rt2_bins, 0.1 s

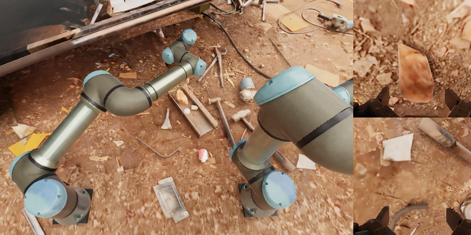R 298 -695 154, 1 0 -100, 39 92 1, 88. L 821 -56 39, 35 25 -90, -57 82 0, 86. Camera -126 -39 936, 52 -2 -86, -3 -100 0

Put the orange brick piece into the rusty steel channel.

0 128 128 128 128 128 128 0 128 128 125 128 128 128 2
